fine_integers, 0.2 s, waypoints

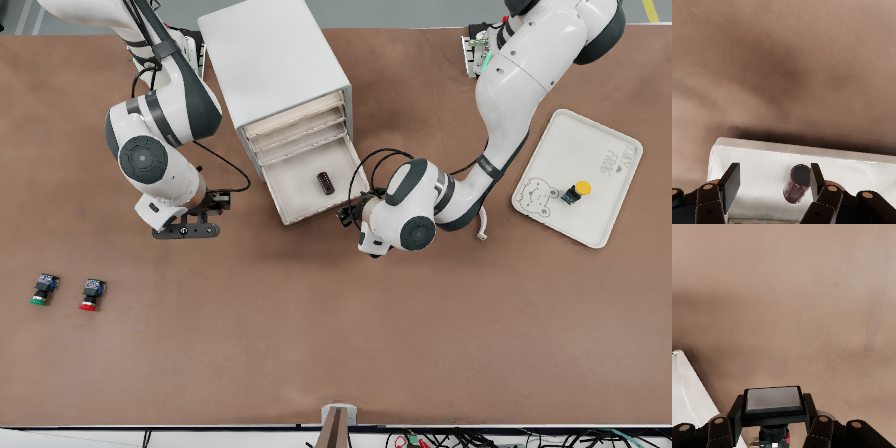R 522 -294 185, -16 -6 -98, 6 -100 6, 53. L 459 46 69, -51 -32 -79, 55 -83 -2, 63. Camera 867 25 1045, -33 -2 -94, 0 100 -3
52161,-29397,18500,30698,856,-2536,5276,45887,4600,6873,27031,8195,-9204,6260

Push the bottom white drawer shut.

52247,-29390,18474,30635,932,-2602,1328,45862,3408,2982,25103,8427,-11243,6158
